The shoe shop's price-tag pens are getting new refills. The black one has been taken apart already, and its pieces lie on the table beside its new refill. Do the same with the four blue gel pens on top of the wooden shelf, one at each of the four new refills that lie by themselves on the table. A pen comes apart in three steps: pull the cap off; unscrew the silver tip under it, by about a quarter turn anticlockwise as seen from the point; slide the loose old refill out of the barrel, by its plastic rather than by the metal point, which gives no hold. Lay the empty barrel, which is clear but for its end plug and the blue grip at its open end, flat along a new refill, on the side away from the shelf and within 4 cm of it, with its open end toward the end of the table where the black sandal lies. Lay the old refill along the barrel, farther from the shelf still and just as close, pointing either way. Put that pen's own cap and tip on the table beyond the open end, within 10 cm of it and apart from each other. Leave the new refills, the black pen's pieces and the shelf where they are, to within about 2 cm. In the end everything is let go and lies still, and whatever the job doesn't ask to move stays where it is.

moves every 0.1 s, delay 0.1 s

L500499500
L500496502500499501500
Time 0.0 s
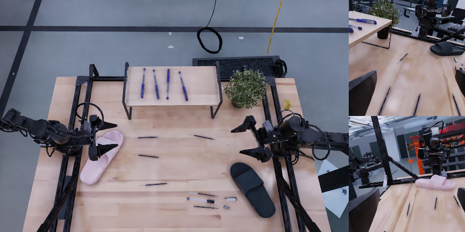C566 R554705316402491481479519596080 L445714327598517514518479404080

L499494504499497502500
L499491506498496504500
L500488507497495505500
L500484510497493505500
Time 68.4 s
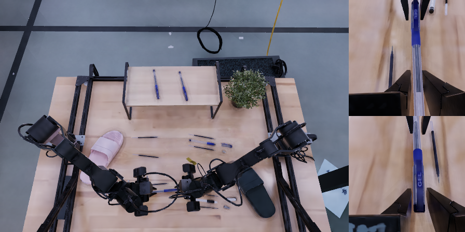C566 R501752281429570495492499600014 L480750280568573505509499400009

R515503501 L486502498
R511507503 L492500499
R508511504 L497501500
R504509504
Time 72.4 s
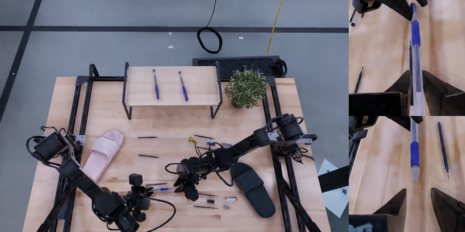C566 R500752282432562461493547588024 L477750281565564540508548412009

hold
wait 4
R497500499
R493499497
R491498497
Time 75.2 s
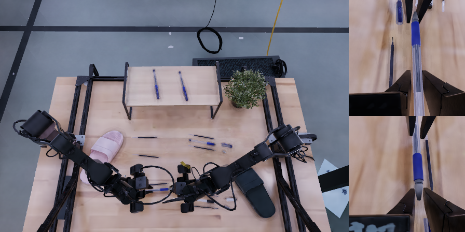C566 R495752282429570507493484598008 L477750281569572494507484401009

R500499500520501502493 L500500501480501498492
R501499499521500502493 L500500501480500498492
R501499500521500501493 L500500500479500498492
R505499499512500501493 L500500500488500499492
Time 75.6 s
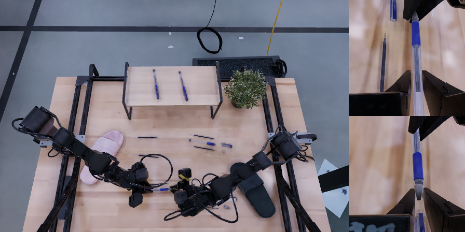C566 R495752283427563527494456590008 L477750280570566473505457410009

R509501499504500500493 L500500501496500500492
R512502499
R512501500
R509503499493499500493 L500499501505500500492
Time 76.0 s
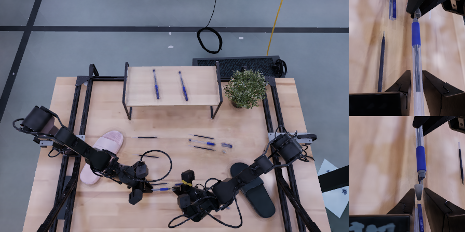C566 R498752282427561530493449586008 L477750281571563468506451413009

R506506500486499499493 L500500501510499501492
R504508499483499498493 L501499500512499501492
R505508497483499498493 L501500500512500501492
R505507497483499498493 L500500500512500501492
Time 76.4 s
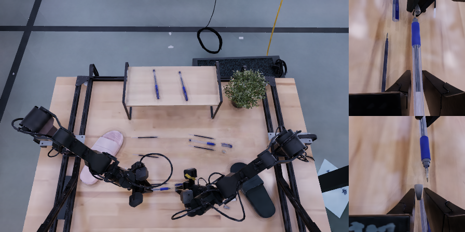C566 R501754282428566518492466594008 L477750281570568477507462408009

R504507496483499499493 L500500500512500501492
R504508496483499499493 L500500500512499501492
R504508497483499498493 L500500501512499501492
R504507496488499498493 L500500500512500501492
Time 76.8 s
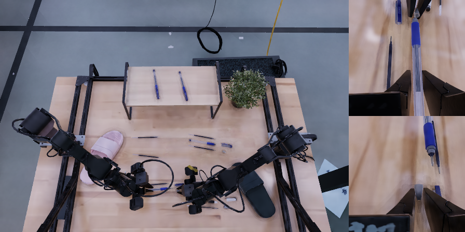C566 R503757281428570502492489599008 L477750281570571489508478403009

R504507497493500499493 L500500500512500501492
R503507498 L500500500512500501492
R501508499 L500499500512500501492
R501504500500500500514 L500500500507500501492
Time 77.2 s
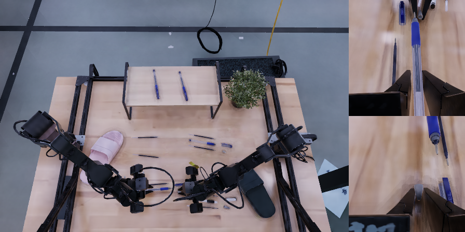C566 R504759280429570495492498600008 L477750281569573501508495400009

R501501500500500500512
R501500501500500499510
R500497501
R500494500
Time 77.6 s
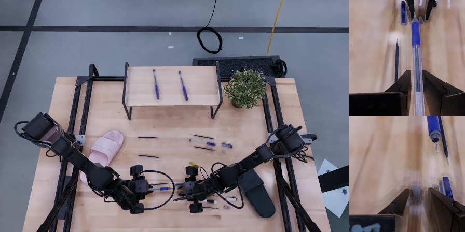C566 R504760280429570495492499600018 L477750281568573505508499400009

R499493500
R499492501
R499493501
R498495502
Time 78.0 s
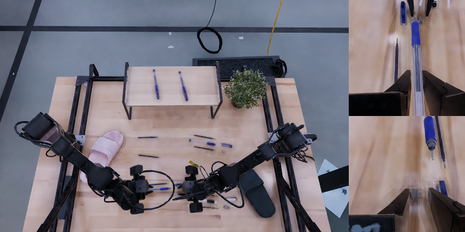C566 R504757280429571495492499600018 L477750281568573505508499400009

R497497502
R497497502
R497497502
R498498502
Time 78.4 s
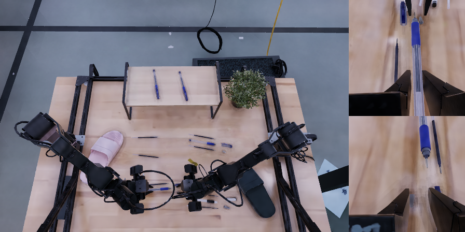C566 R503756281429571495492499600018 L477750281568573505508499400009

R498498502
R498498501
R498497500
R498497500
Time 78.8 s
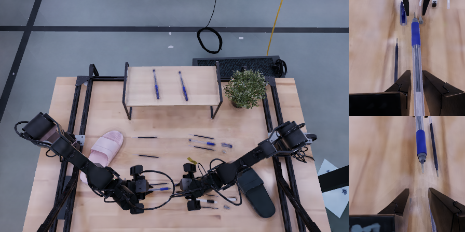C566 R502755282429571495492499600018 L477750281568573505508499400009

R498498501
R498498501
R497496501
R498496500
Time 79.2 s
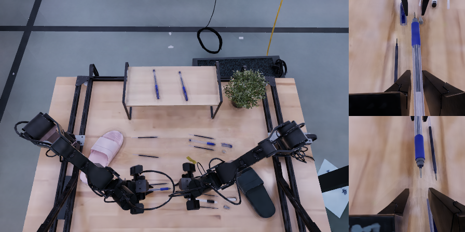C566 R501754282429571495492499600018 L477750281568573505508499400009

R498496500
R499497500
R499499500
hold
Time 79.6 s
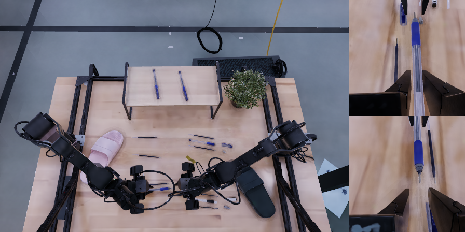C566 R500752282429571495492499600018 L477750281568573505508499400009

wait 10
R497500500
R494499499
R492499499
R493500499
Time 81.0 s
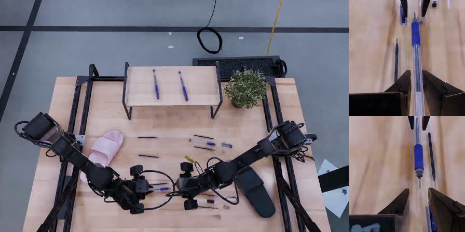C566 R498752282429571495492499600018 L477750281568573505508499400009

R493500499
R494500500
R497500500
hold
